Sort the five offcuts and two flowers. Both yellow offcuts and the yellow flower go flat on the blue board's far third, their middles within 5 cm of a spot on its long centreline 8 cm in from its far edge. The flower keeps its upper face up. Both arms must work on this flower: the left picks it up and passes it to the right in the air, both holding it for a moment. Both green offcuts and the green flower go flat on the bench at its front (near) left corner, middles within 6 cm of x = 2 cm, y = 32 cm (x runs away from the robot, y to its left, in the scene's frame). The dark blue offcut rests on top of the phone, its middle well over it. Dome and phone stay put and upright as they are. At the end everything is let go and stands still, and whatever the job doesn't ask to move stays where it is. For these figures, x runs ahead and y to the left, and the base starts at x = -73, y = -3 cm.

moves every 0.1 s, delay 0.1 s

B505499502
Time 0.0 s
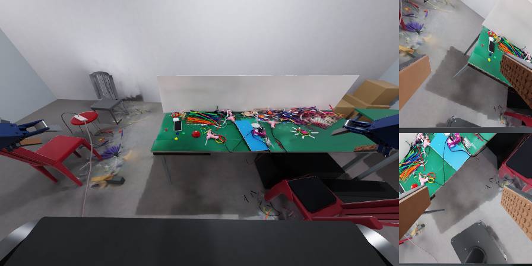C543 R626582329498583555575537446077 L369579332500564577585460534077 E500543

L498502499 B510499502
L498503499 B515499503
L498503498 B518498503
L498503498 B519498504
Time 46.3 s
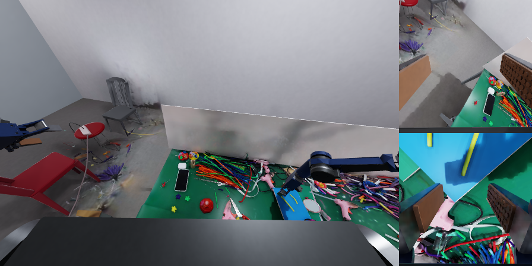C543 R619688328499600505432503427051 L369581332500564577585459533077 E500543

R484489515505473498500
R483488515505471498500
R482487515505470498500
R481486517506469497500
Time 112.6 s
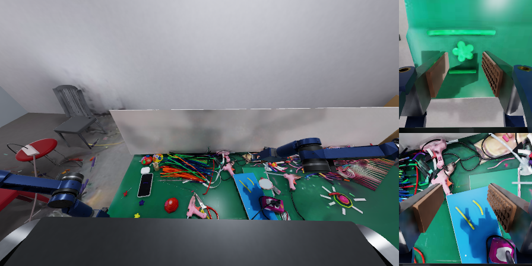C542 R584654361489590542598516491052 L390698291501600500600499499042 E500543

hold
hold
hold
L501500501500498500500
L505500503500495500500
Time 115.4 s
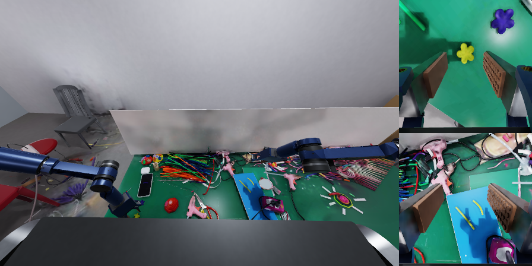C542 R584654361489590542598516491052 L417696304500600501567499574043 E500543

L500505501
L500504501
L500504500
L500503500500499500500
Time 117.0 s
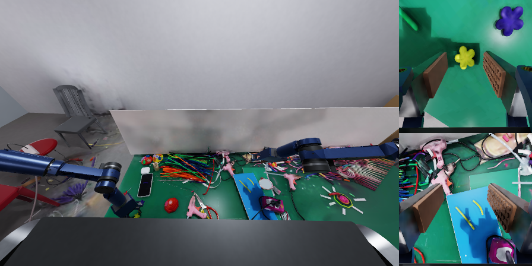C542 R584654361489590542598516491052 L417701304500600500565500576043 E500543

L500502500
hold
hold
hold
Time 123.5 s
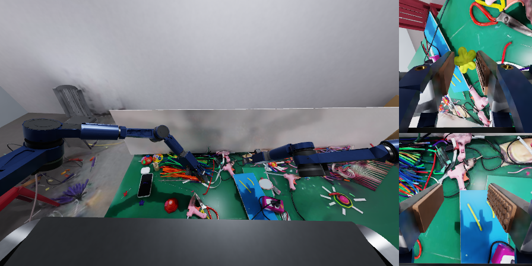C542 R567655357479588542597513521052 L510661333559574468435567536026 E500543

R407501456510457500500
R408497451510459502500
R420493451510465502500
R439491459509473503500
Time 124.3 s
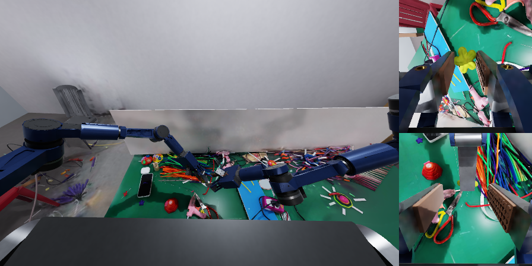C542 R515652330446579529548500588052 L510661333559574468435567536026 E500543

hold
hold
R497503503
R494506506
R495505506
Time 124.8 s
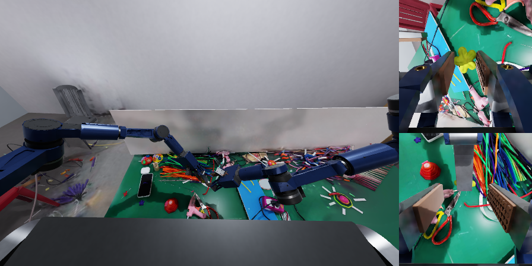C542 R515653331446579530548500588052 L510661333559574468435567536026 E500543

R496504503
R495505503
R495506503
R497504501
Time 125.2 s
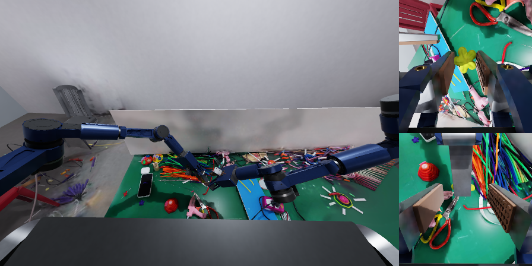C542 R513655333446579530548500588052 L510661333559574468435567536026 E500543

R498503501
R497504501
R497504501
R497504501
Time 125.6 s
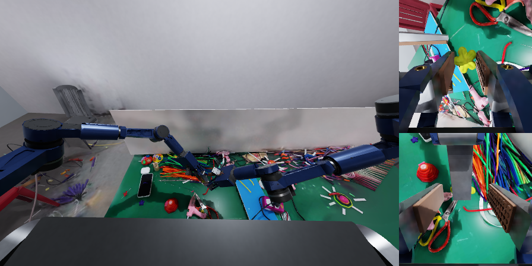C542 R512657334446579530548500588052 L510661333559574468435567536026 E500543

R497504501
R498502501
R499502501
R498502501
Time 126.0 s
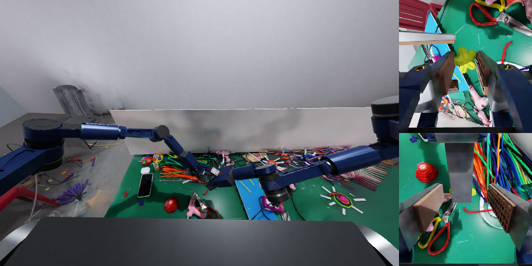C542 R511658334446579530548500588052 L510661333559574468435567536026 E500543

R498502500
R498502500
R498502501
R499502501
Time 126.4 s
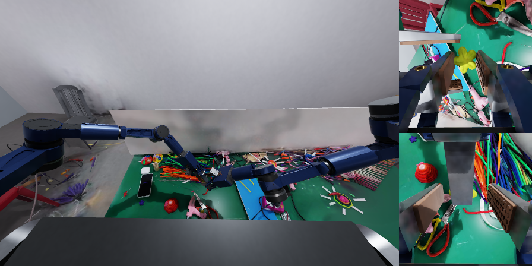C542 R510659334446579530548500588052 L510661333559574468435567536026 E500543

R499502500
R498502500
R498502501
hold
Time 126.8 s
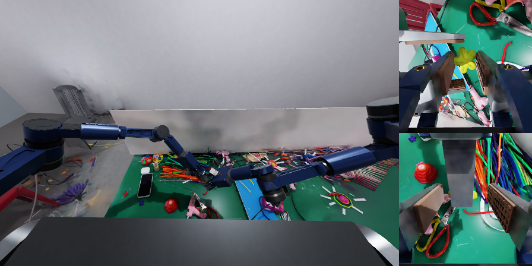C542 R510660335446579530548500588052 L510661333559574468435567536026 E500543

R500501500
R499502500
R498502501
R498501500
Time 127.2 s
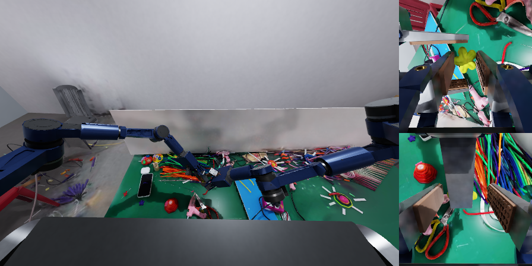C542 R509661335446579530548500588052 L510661333559574468435567536026 E500543

R499501500
R499502501
R500501501500500500495
R500500500500500500495
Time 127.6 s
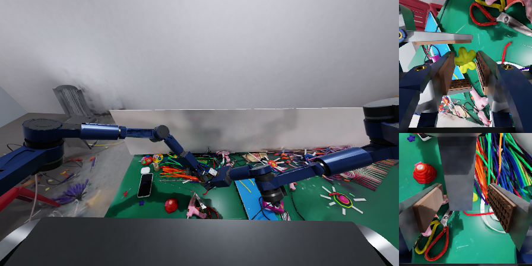C542 R509661335446579530548500588051 L510661333559574468435567536026 E500543

R500500500500500500492
R500500500500500500492
R500500500500500500492
R500500499500500500492
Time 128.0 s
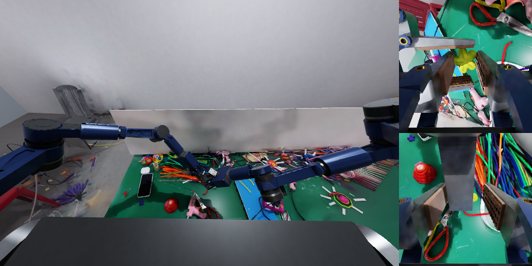C542 R509661335446579530548500588040 L510661333559574468435567536026 E500543

R500500500500500500492
R500500500500500500492
R500500500500500500492
R500500500500500500492
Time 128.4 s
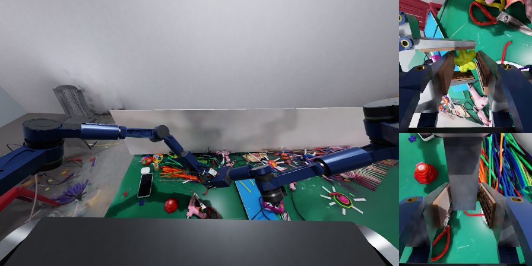C542 R508661335446579529548500588032 L510661334559574469435567535026 E500543

R500500500500500500495
R500500500500500500506
hold
hold
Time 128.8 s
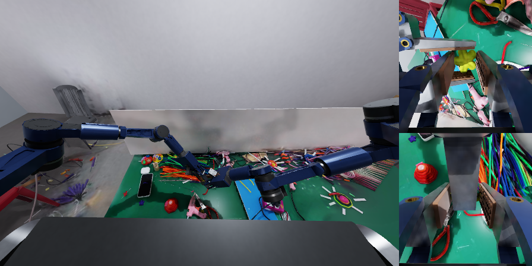C542 R508661335446579529548500588032 L510661334559574469435567535026 E500543

hold
hold
L500500500500500500514
L500500500500500500511
L500500500500500500507
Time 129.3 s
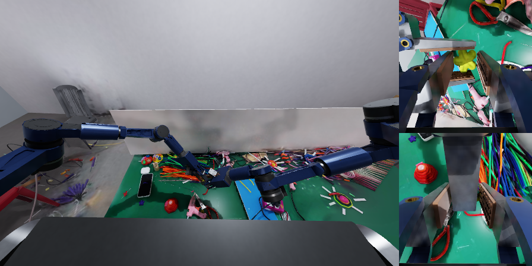C542 R508661335446579529548500588032 L510661334559574469435567535032 E500543

hold
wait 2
L497496502
L495492503
L493491504
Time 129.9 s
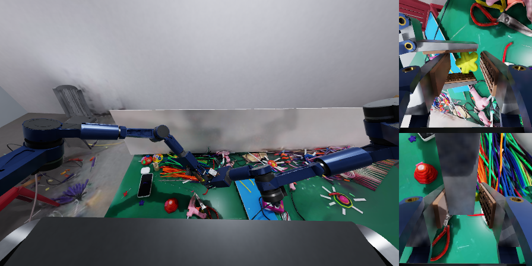C542 R508661335446579529548500588032 L510660333559574468435567536036 E500543

L493492505
L493492505
L493492504
L493491504
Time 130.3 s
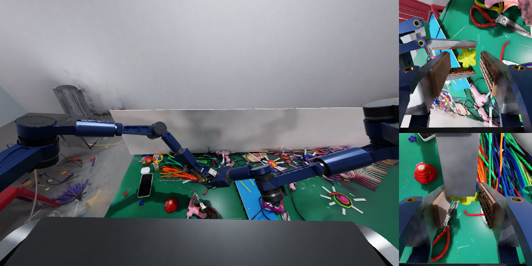C542 R508661335446579529548500588032 L507656335559574468435567536036 E500543

L493491504
L493491505
L493492505
L493492504
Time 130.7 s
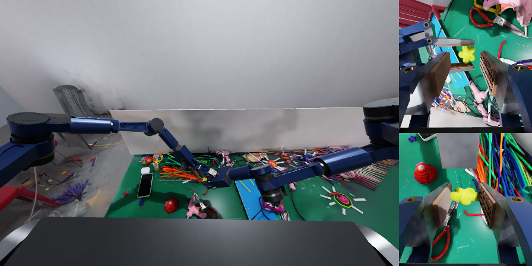C542 R508661335446579529548500588032 L504652336559574468435567535036 E500543

L494491504
L497495503
hold
hold
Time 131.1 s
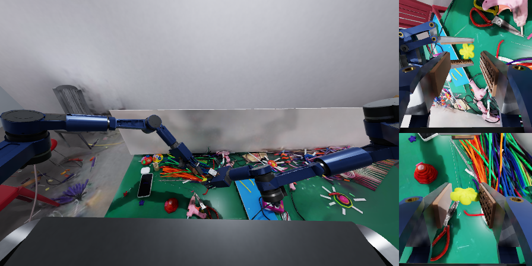C542 R508661335446579529548500588032 L502650338559574468435567535036 E500543

hold
R501502501499501500500
R504506504498505499500
R509510509497509498500
R512514513497512497500
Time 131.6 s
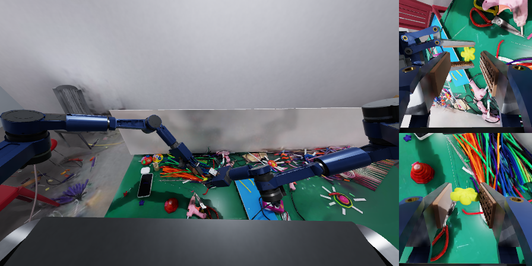C542 R510663337448580531552501585032 L502650338559574468435567535036 E500543

R517519516496516496500
R521522517495519496500
R526523519495522495500
R529523518496525495500
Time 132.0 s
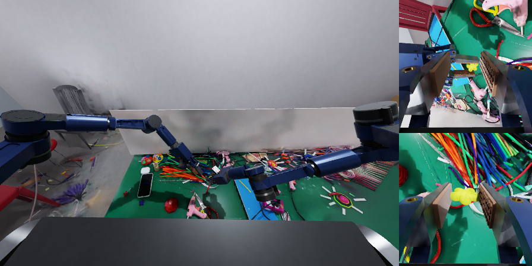C542 R519671344463585538573502568032 L502650338559574468435567535036 E500543

R532523518497528496500
R535522517497529496500
R537520515499530496500
R539517513501531495500
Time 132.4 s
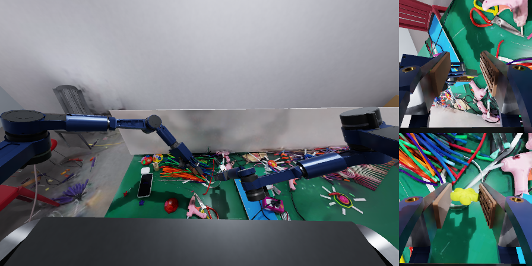C542 R535681353488589545596499529032 L502650338559574468435567535036 E500543

R539514509502531495500
R539510507504531496500
R539507504505530496500
R536503501507529496500
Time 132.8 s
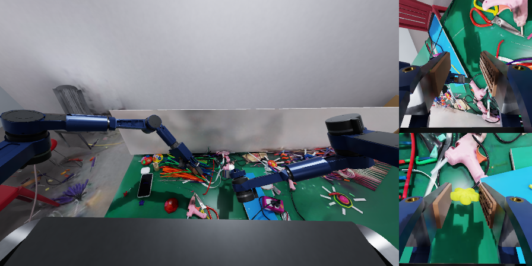C542 R553687357517586548598492480032 L502650338559574468435567535036 E500543

R535500499509528496500
R532498496509525496500
R529495494509523496500
R524493493509520497500
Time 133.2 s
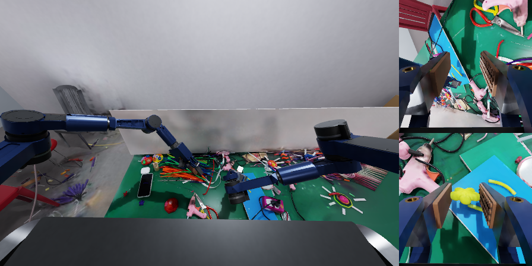C542 R569686356543578546580492440032 L502650338559574468435567535036 E500543

R521493493509517497500
R518493494508514497500
R513493494507511497500
R509495495505508498500
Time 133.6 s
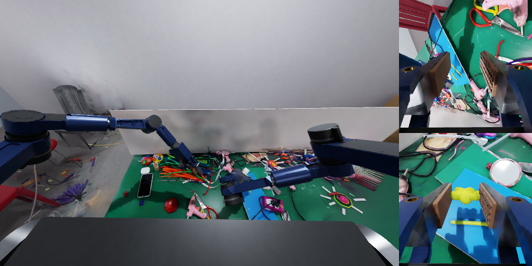C542 R578683353558569543562498421032 L502650338559574468435567535036 E500543

R504498497502504499500
hold
hold
hold
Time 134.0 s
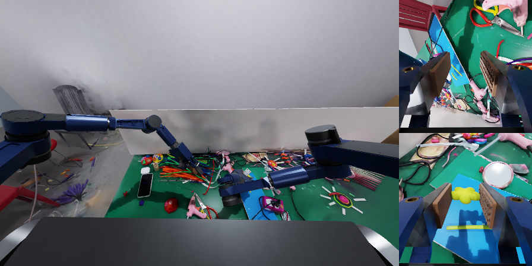C542 R580682352561567542557500418032 L502650338559574468435567535036 E500543

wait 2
R500505500
R500510500
R500512500
R500512500
R500512499
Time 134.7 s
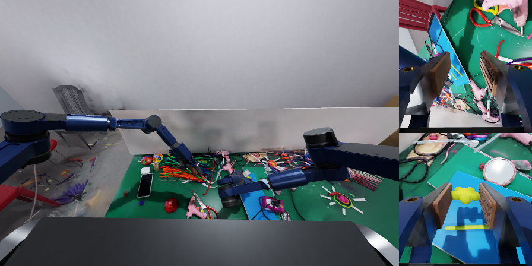C542 R581686352562567542556500417032 L502650338559574468435567535036 E500543

R500512499
R500512500
R500514500
R500511500
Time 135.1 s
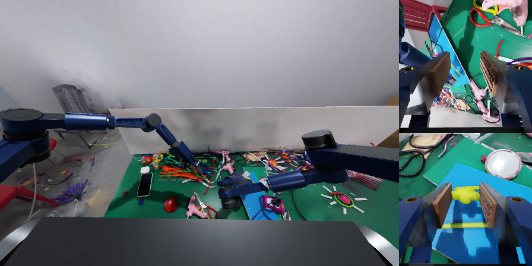C542 R582690348561567543557500418032 L503649333559574469435567535036 E500543

R499512501
R500508500 L500496499
R500508500 L499498500
R501504500500500500514 L500495500
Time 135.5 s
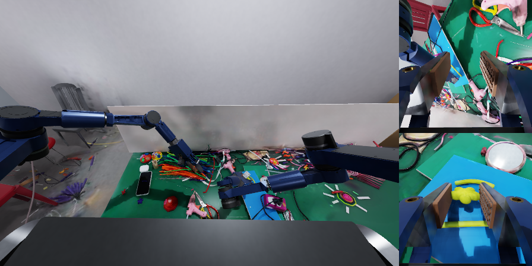C542 R576686348561567542557500418032 L497642333559574468435567535036 E500543

R499501501500500500511 L500495500
R499500500500500500508 L500496499
hold
hold
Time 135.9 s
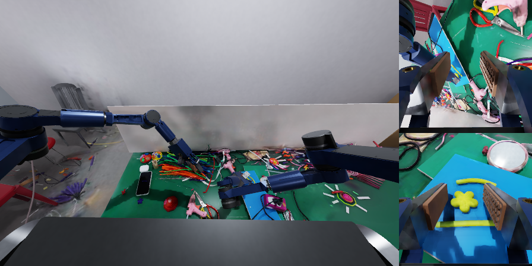C542 R576686348561567542557500418042 L498641333559574468435567535036 E500543

hold
R500495500
R500490500
R500489500
R500488500
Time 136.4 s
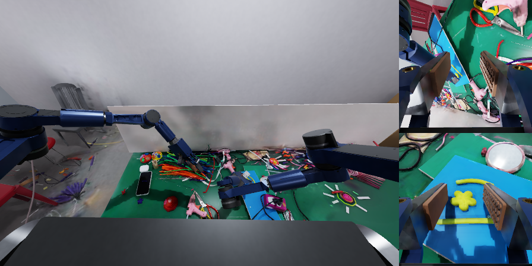C542 R576684347561568542558499418042 L498640333559574468435567535036 E500543

R499488500
R498489500
R497489499500500500505
R496489498500500500505
